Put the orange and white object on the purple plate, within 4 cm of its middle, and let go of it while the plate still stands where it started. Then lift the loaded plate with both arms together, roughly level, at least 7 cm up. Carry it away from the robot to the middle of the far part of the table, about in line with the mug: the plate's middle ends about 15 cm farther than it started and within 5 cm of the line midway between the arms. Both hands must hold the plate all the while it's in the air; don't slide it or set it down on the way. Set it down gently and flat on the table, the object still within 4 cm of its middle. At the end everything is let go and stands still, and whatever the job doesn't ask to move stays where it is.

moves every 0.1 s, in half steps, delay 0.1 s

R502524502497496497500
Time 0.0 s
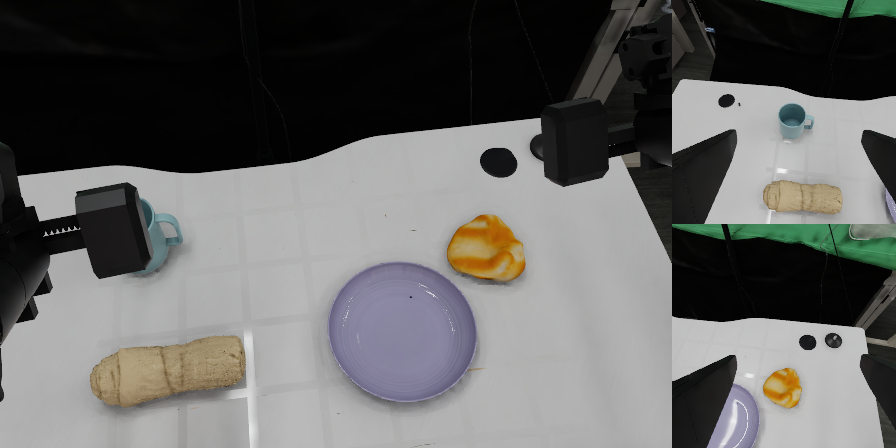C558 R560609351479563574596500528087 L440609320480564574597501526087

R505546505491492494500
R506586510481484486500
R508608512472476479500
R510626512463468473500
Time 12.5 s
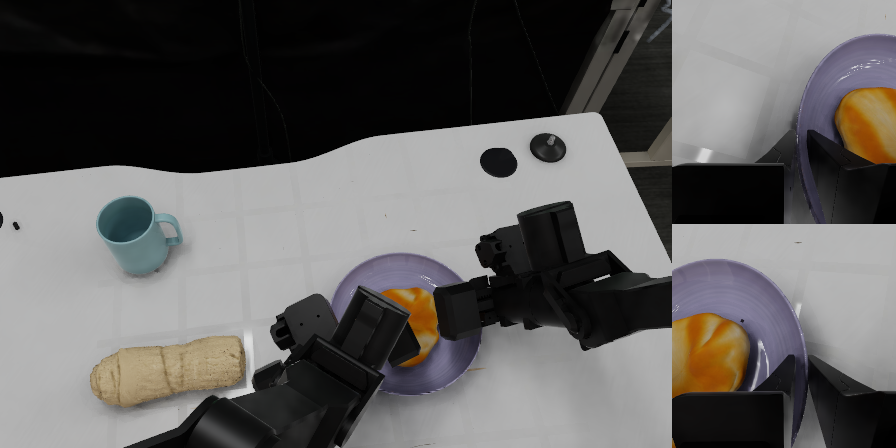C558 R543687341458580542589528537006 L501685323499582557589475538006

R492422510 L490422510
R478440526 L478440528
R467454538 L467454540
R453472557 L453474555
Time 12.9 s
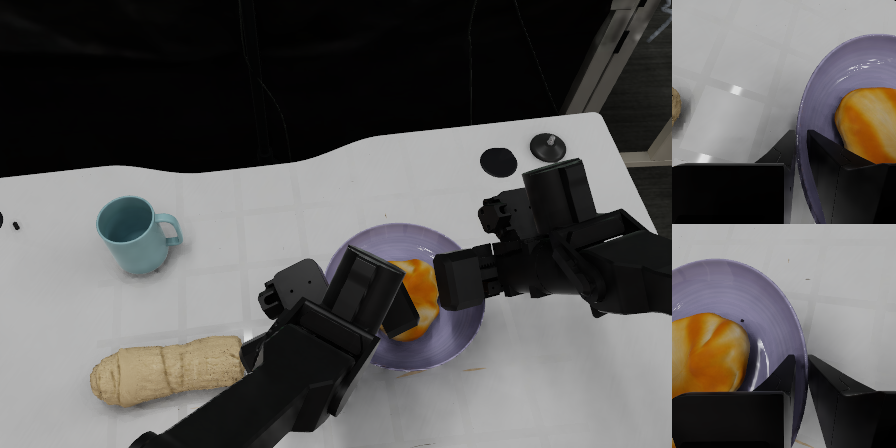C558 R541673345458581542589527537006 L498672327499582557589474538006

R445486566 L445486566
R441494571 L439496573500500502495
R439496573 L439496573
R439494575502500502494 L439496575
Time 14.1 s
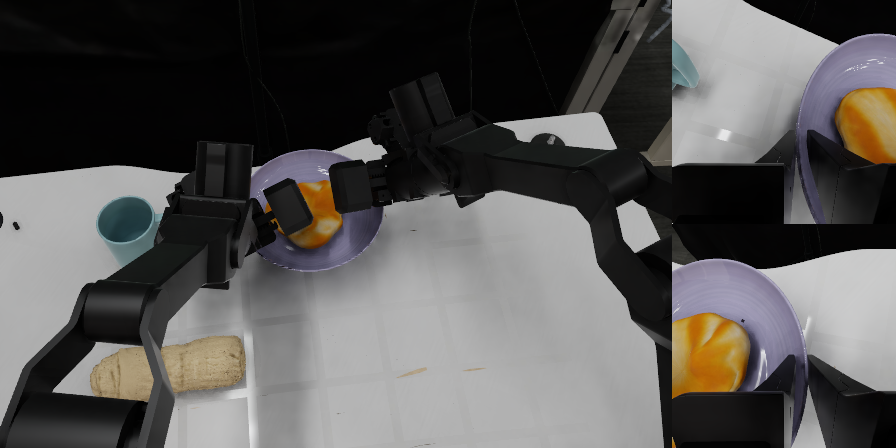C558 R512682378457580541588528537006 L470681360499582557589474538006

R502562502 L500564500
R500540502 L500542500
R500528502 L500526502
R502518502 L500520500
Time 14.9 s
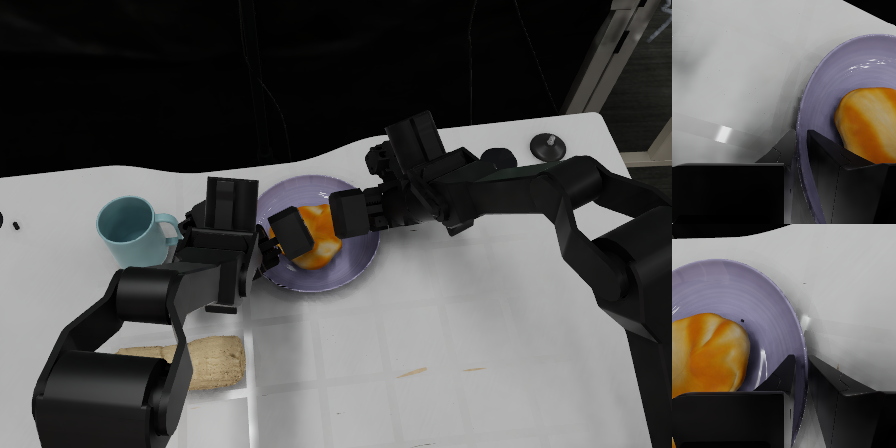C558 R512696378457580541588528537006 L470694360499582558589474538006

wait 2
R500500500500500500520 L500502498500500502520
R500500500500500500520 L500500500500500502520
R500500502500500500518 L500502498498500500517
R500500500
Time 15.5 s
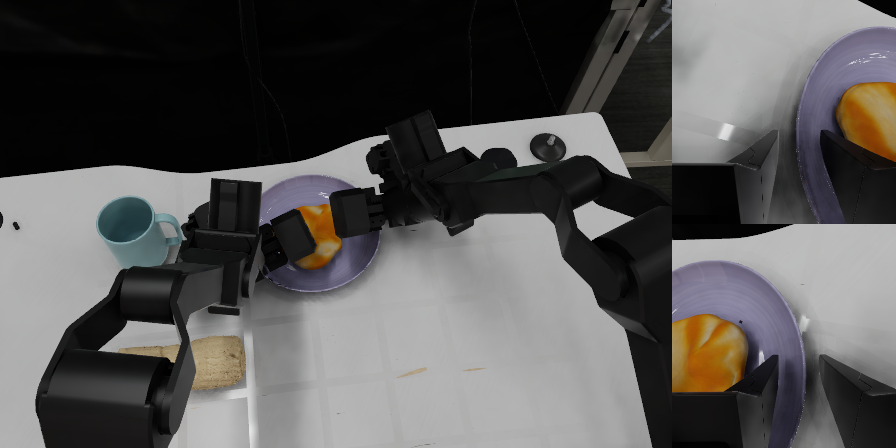C558 R513696379458580542589528537027 L471695359499582557589475538027

R504476493 L499474496
R509456488 L499454485
R518428473 L499426469
R525412462 L500412455
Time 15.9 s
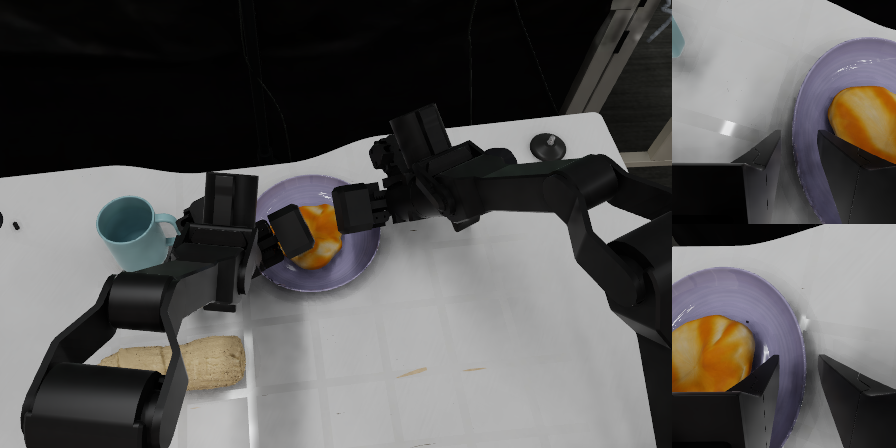C558 R514690377458580542589528537027 L470689358499582557589475538025

R525406450 L500404445
R526406446 L501406441
R522426456 L499426451
R516444465 L498444461
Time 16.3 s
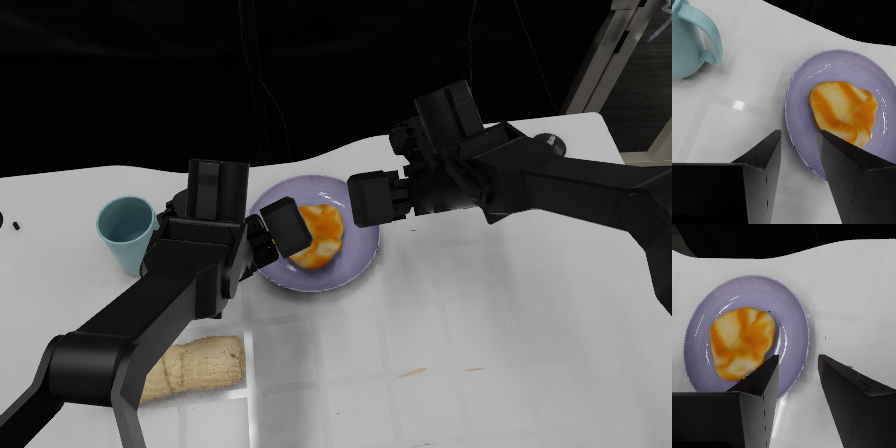C558 R518673369457580542589528537027 L471672349499582557589475538025

R508472481 L498472481
R502492492 L497490493
hold
hold
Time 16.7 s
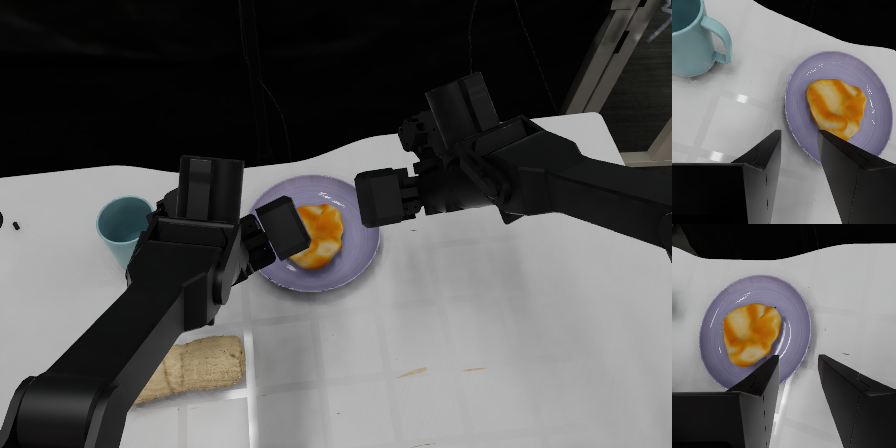C558 R520666365457580542589528537027 L471665344499582557589475538025

hold
hold
hold
hold
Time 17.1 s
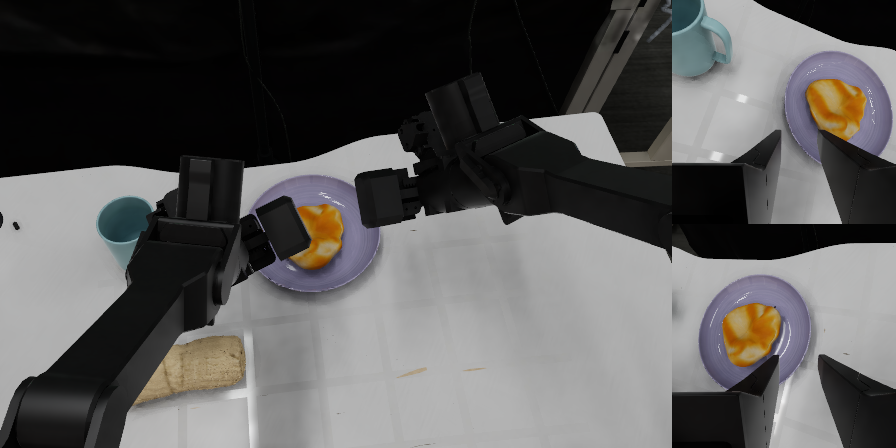C558 R520666365457580542589528537027 L471665344499582557589475538025

hold
hold
hold
hold
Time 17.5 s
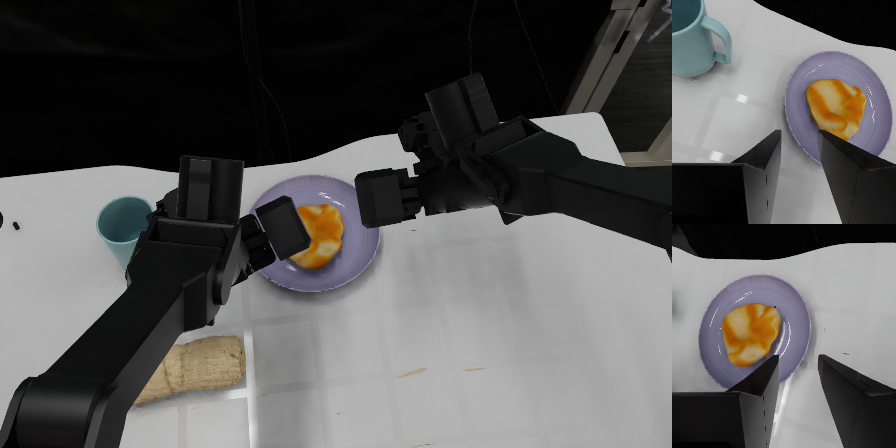C558 R520666365457580542589528537027 L471665344499582557589475538025

hold
hold
hold
hold
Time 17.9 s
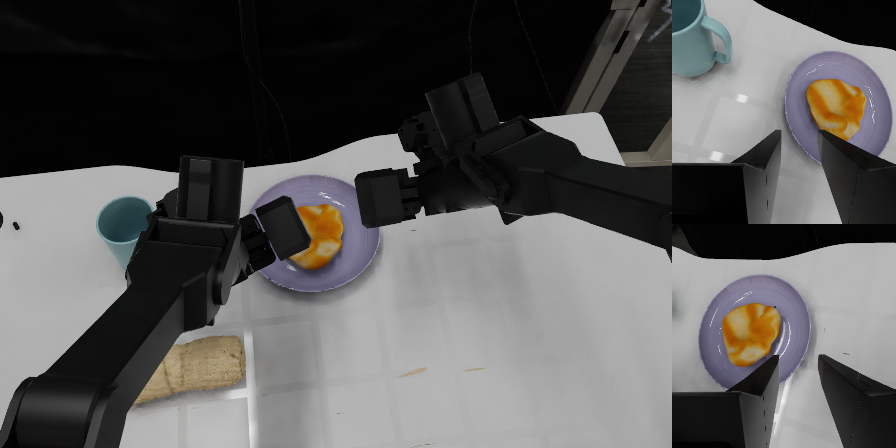C558 R520666365457580542589528537027 L471665344499582557589475538025

done
